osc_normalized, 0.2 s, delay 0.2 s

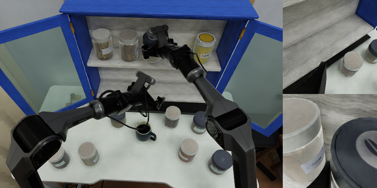R 579 -23 447, 81 36 -47, 41 -91 0, 86. L 408 -25 338, 63 -54 -56, -61 -79 6, 99. Camera -90 4 965, 62 2 -79, 4 -100 0

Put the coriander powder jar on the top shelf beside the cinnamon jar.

[0.000, 0.000, 0.000, 0.000, 0.000, 0.000, -0.50, -0.094, -0.108, -0.106, -0.018, -0.009, -0.086, -1.00]
